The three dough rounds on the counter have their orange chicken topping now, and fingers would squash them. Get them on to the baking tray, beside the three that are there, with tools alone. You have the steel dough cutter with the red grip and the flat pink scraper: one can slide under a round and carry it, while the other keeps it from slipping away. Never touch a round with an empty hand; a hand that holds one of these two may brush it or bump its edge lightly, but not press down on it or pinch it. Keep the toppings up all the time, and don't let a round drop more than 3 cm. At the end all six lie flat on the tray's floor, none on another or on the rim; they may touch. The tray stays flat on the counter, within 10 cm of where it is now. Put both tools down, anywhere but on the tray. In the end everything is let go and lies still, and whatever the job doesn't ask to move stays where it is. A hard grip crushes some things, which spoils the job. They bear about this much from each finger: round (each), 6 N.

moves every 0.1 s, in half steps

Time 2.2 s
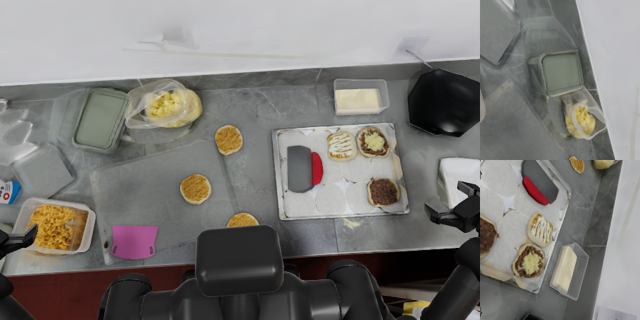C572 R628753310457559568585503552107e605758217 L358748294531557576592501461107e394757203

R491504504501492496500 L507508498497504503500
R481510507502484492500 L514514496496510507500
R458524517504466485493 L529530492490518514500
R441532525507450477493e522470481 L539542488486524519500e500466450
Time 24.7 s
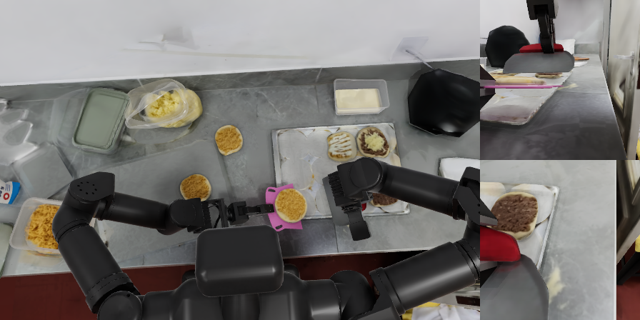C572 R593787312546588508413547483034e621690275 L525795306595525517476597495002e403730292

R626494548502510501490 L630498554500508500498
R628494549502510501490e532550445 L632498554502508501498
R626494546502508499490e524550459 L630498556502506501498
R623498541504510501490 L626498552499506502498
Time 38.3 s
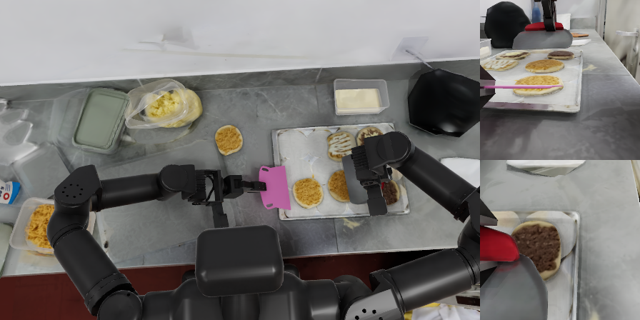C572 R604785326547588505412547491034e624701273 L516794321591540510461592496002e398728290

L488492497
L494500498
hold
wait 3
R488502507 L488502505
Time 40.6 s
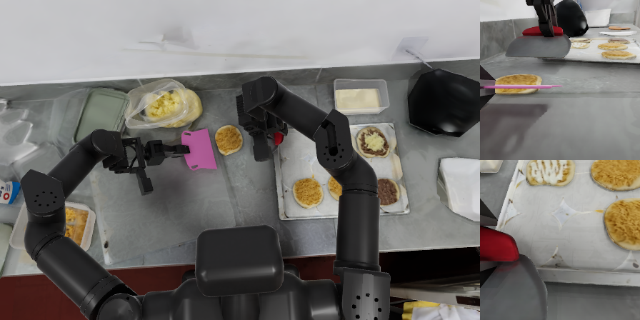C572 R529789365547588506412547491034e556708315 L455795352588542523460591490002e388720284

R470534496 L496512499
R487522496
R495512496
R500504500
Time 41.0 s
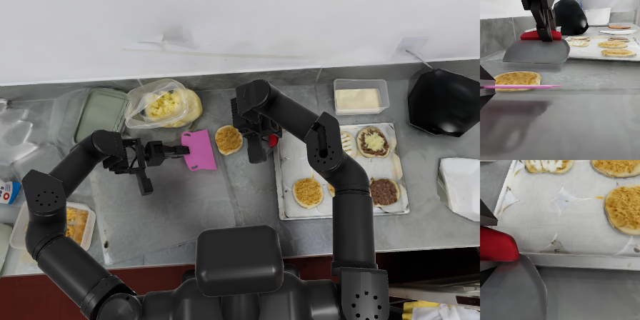C572 R526793364547588505412547491034e551711315 L455796352588542523460591489002e388720284

hold
R501504498
R499504498
hold
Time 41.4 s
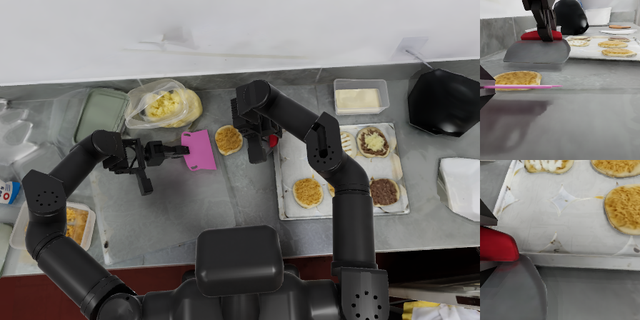C572 R526794364547588505412547491034e551711315 L455796352588542523459591489002e388720284

hold
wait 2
R496508499 L502508501
R494514500 L504514501
R490520497 L508522500
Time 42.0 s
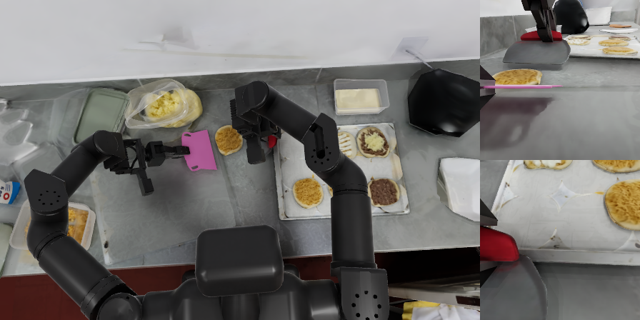C572 R525795364546588505412547492034e550713315 L455798352588542523459591489002e389721285

R490522497 L510524501
R490522497 L515522500
R492518500 L516518501
R496512499 L526508503
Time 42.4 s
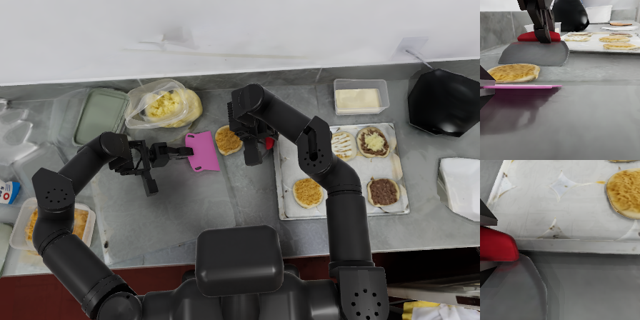C572 R523799364547588506412547492034e547715314 L458802353588542523460591489002e391723286

R499508498e499518498 L534504505
R501506496e501518498 L531502500
R500508494 L526502497
R497508495 L520504495
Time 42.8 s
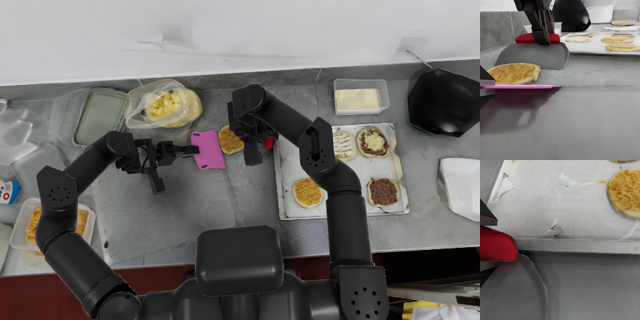C572 R523799365547588506412547492034e547717314 L463802354588542524460591489002e393724287

R499506496 L509504496
R499506496 L503502497
R499506496 L501502496
R499506496 L501502496
R499506496 L501502496
R499506496 L501502496
R499506496 L501502496
R499506496
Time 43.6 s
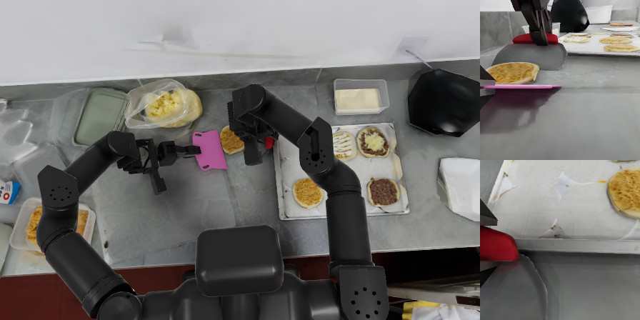C572 R523799365547588506412547492034e547717314 L464802354588542523460591489002e393724287

R499506496
R499506496
R499504496 L508502500
R499504496 L516502501
R499504496 L532502503
R499504496 L543502504
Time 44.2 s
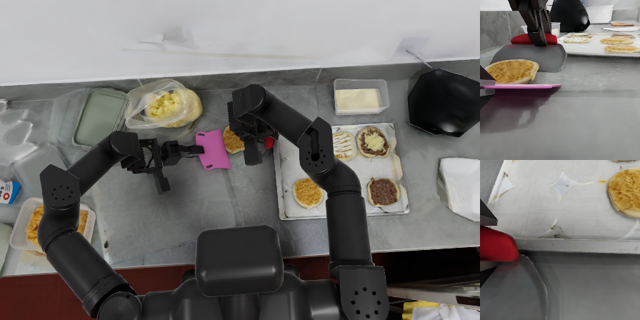C572 R523799365547588506412547492034e547717314 L468802354588542523460591489002e394724288

R499504496 L549502503
R499504496 L547502503
R499504496 L537502502
R499504496 L529502500
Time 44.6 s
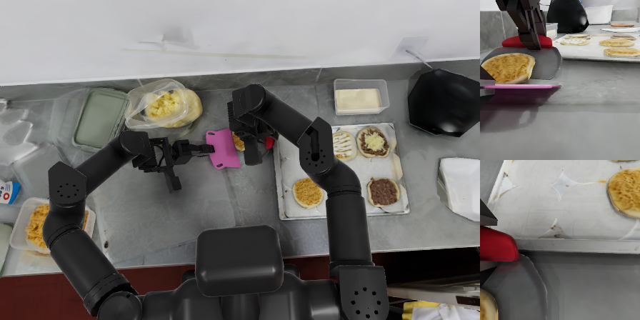C572 R523799365547588506412547492034e547717314 L475802355588542523460591489002e396725290

R502498494496500505490 L515498500
R505490495497500512490 L504496499
R509484498496500520490 L496494501502500499498
R512478503497500524490 L493492502
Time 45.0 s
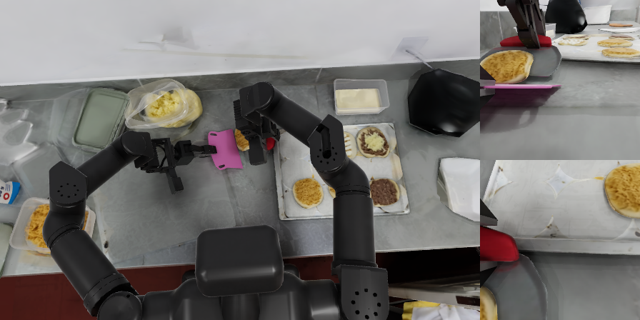C572 R524798364538593503408538491034e554715315 L476802354588542523460591489002e396725289

R515482504500500523490e563494499 L484484504
R515486504500500523490e559500498 L478474504
R508492500497500518490 L476468506
R508494500499500510490 L479468507
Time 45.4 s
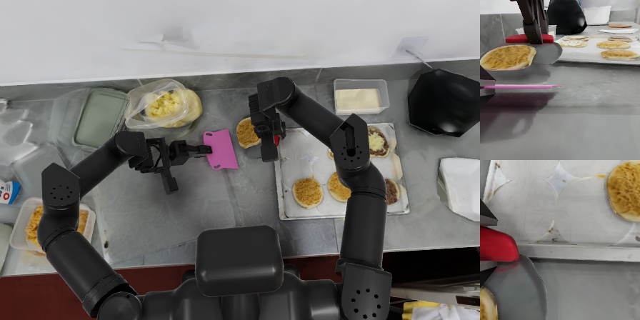C572 R527796364526596503404526490034e563714315 L473799353588542522459591489002e394724288

R502496501 L490478507
R501496502 L497484510
R497496503 L500488506
R499496502 L500490506
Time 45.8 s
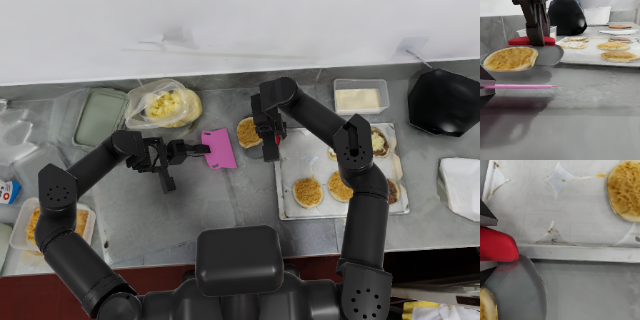C572 R527796364524597503404525490034e565714314 L472798353588542523459591489002e393723287

R498496501 L500490508
L502490509
L500492506
L501494504
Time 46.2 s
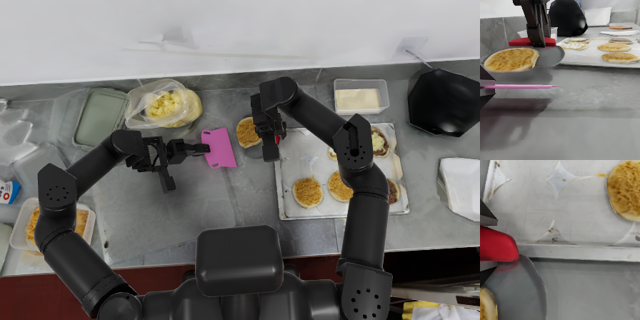C572 R527796364524597503403524490034e565714314 L472797354588542523460591490002e393722287

L501496504
hold
hold
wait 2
R509500498 L496500484501496498498
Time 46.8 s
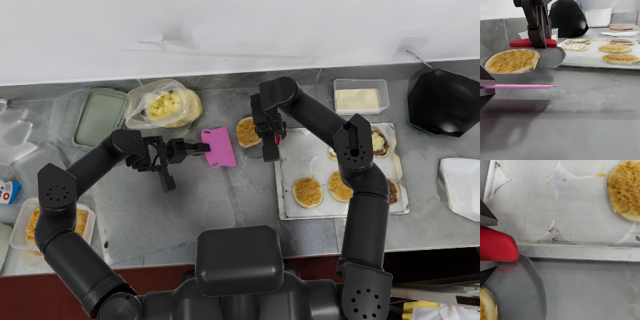C572 R527796364524597503403524490034e566714314 L472796354588541524460591490002e391722286

R518500497 L490500468501492496498
R538500492 L480506432501484496498
R554500486 L474508407501478496498
R578500481498498499490 L471508388500476494498
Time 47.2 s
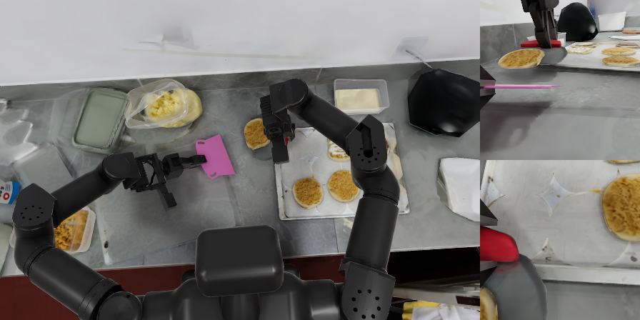C572 R535796362524597503404524490034e574713313 L468796342585538536464593488002e380722273

R592498476 L472508386502476494498
R606498472501496498490 L473510384502474494498
R611500469e592508460 L474510387500474494498
R609500468498496499490e583514457 L476510385500476494498
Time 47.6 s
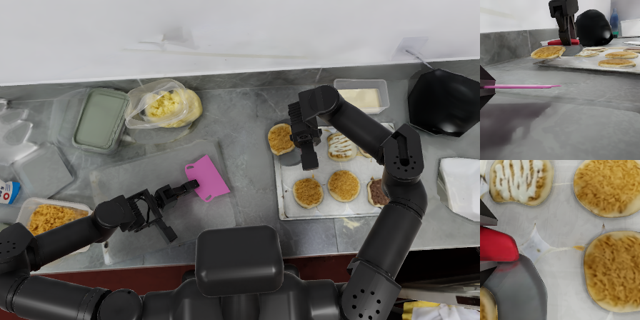C572 R556795358525597504404526488034e591712306 L463797322579533552470594486002e371721252

R602502469 L478510388500476494498
R584502474498498499490 L480510388498474493498
R571502478 L480512388498474493498
R544502485500498492490 L482512387500476494498
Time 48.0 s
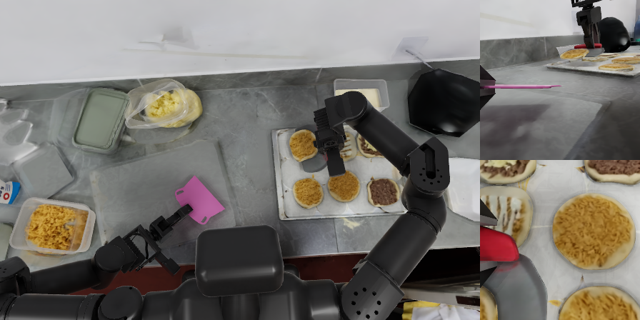C572 R571795353526597504404526486034e601712300 L458797305570528565476596485002e368720238

R530502490502498486490 L482514387498476493498
R508508494502498478490 L484512387498474493498
R502514494504500470490 L486512388497474495498
R488516492502498478490e478518512 L490514387496476493498
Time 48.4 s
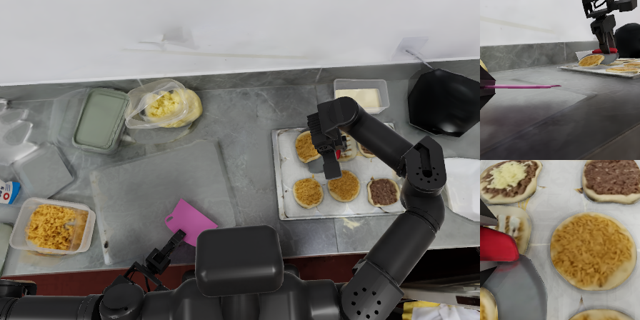C572 R576795353541591507410541488034e600713301 L454798286558523579483597484002e368722233

R488518490500496485490 L492512388498478493498
R507510498500498494490 L494512390498478493498
R521506500 L496512391496478493498
R543498502 L499510416495484495498
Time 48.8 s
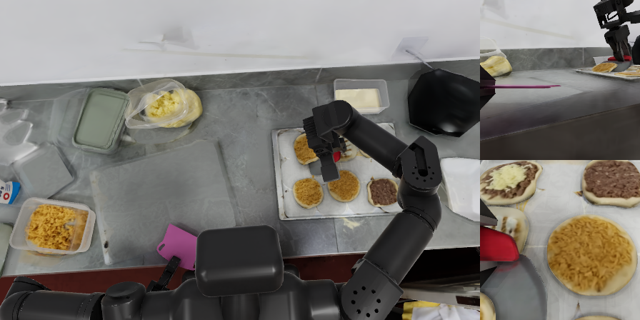C572 R577797353546589508412546487034e599715301 L450799265543519588491598484002e372734232

R557492506 L502508440497490497498
R566490508499502502490 L500504471
R568492509499502504490 L502502486
R558484508498502506490
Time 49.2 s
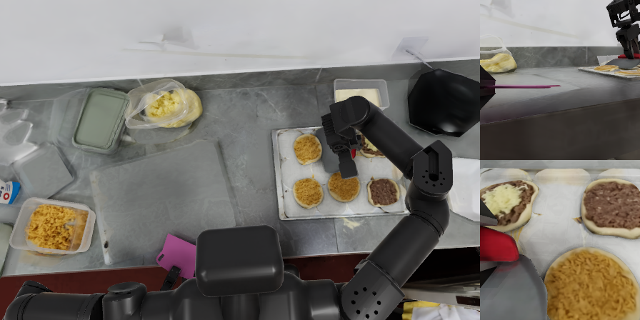C572 R589796354544590507411544487034e603713298 L450800260540519590492598483002e374738230

R546478507498500506490
R531474507500500506490
R524474503498500506490
R512484501
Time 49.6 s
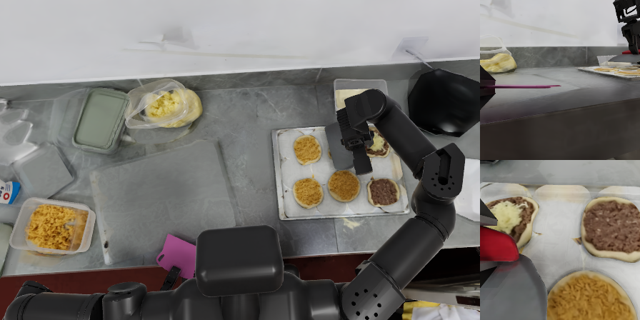C572 R595791356540591506410541486034e605710297 L450800259540519590492598483002e374738230

R504494501
hold
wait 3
R488504497 L500512500505500497498
R476504495499500502490 L501524502510500494498
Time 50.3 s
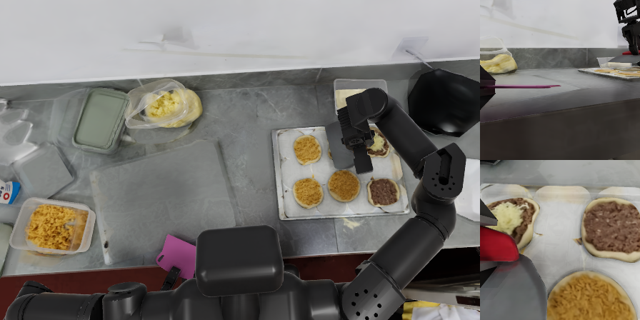C572 R595790356540592506410540486034e605710297 L450800259540518590493598484002e374739230

R449506490501500504490 L503538505517500492498
R427510486500502506490 L505544505521500491498
R400514480497502510490 L505542504517500492498
R385516480497500510490 L503534503514500494498
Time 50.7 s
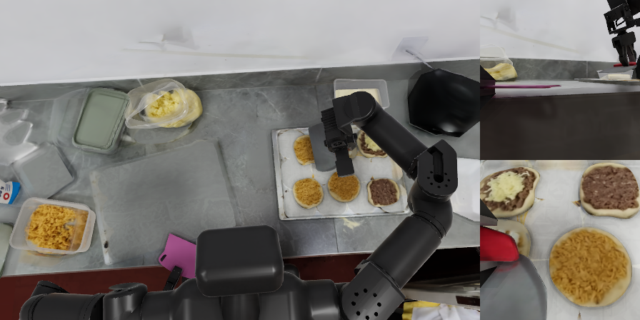C572 R578792353534594505407535488034e603712298 L451808260541503591499600497002e379747230

R377516478497500510490 L501520502507500498522
R377516478497500512490e468532518 L501510502502500501522
R377514480499500512490e464536519 L502502501500500500518
R374516477499502512490 L501500502500500500505
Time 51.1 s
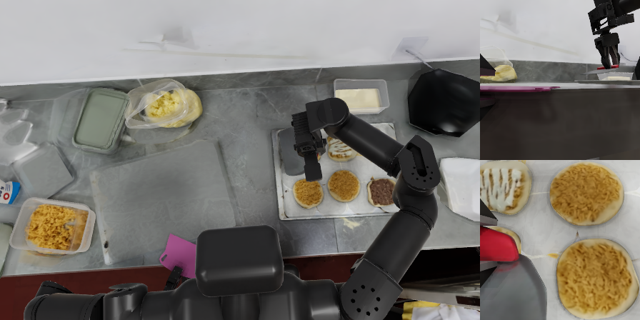C572 R554794349527596504404527490034e596716303 L451810260541501591500600499022e380749230

R372516474497500512490 L495500488
R374514477497500512490 L488498476
R379514478499500512490 L480488459
R382514477499500510490 L477478450
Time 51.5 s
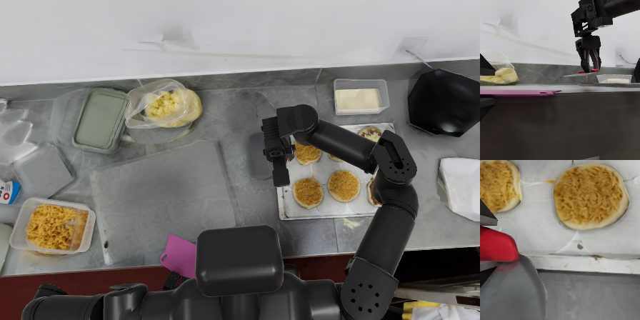C572 R529797345519598503402520490034e586721307 L448808255541500591500600500023e379747228

R402520480497500512490 L481474457
R421526484496500513490 L487474473
R448544492498502516490 L493484490
R460558495498500520490 L497494495
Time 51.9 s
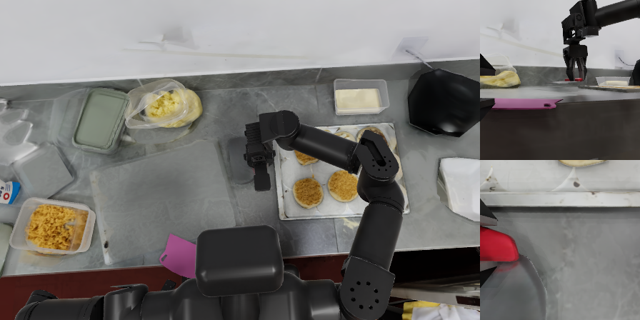C572 R515802343510599501401510490034e579724309 L446804250541501591500600499023e377744225

R483552495498500516490
R495538495497500510490
R501520498499502504518
R504508499500502500518e502514494
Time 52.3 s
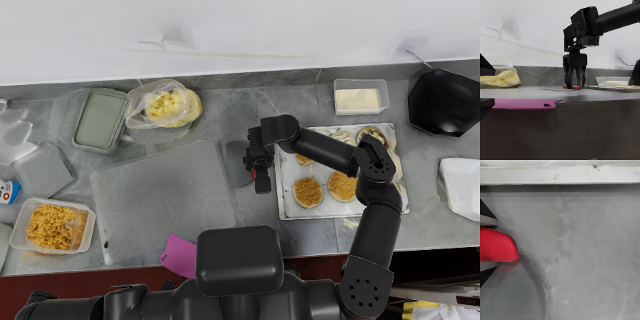C572 R512809343502600500401502490041e579728308 L446804250541501591500600499023e377744225

R502502501500500500517
R501504498500500500506
hold
hold
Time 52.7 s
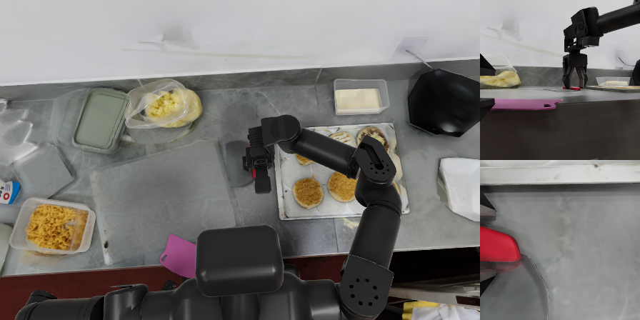C572 R512810343502600500400502490052e579729307 L446804250541501591500600499023e377744225

hold
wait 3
R502488501
R502478501
R499452502
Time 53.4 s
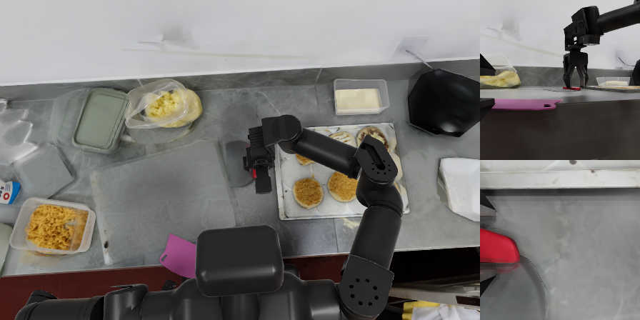C572 R513808342502600500401502490052e580729307 L446804250541501591500600499023e377744225

R498430501
R497420497
R498422491
R500442492
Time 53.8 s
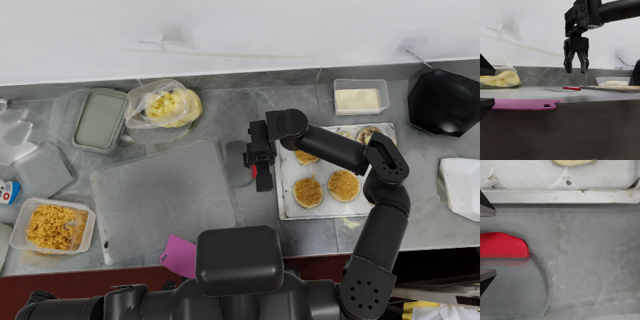C572 R513795341502600500400502490052e584724308 L446804250541501591500600499023e377744225

R499462496
R501482498
R500492500
hold
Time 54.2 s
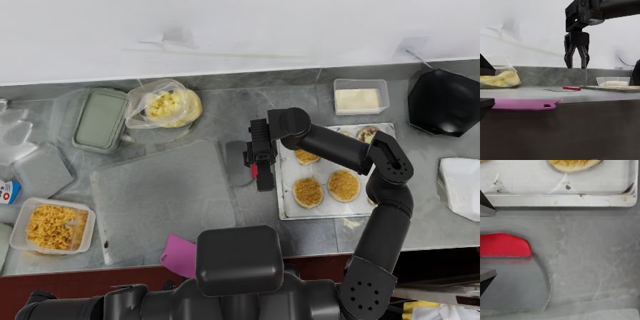C572 R513790340502600501401502490052e585722308 L446804250541501591500600499023e377744225

hold
hold
hold
hold
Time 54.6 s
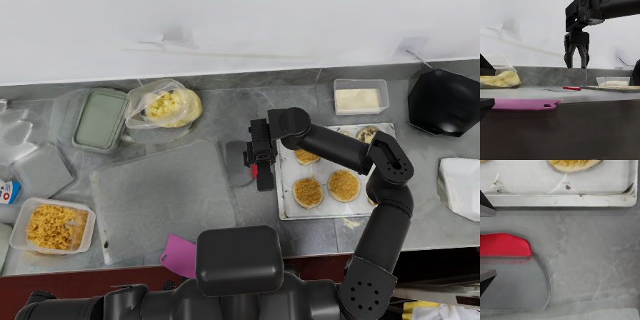C572 R513790340502600501400502490052e585722308 L446804250541501591500600499023e377744225

hold
hold
hold
hold
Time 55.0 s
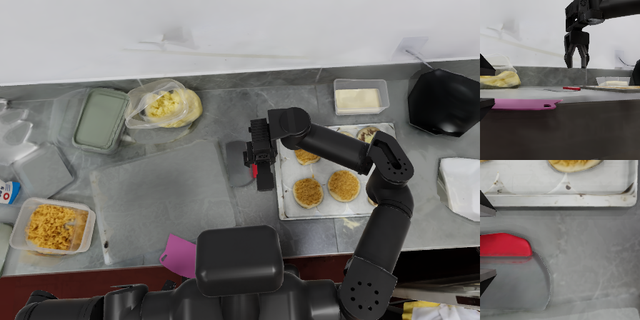C572 R513790340502600501400502490052e585722308 L446804250541501591500600499023e377744225

hold
hold
hold
hold
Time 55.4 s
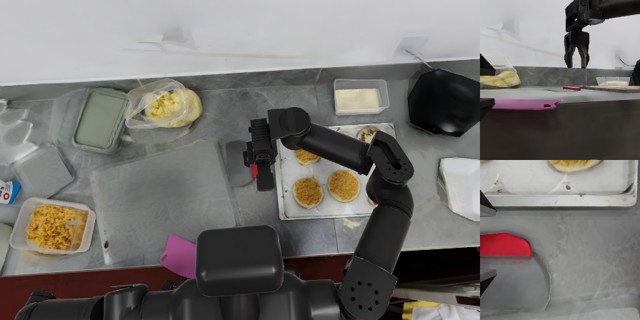C572 R513790340502600501400502490052e585722308 L446804250541501591500600499023e377744225

done
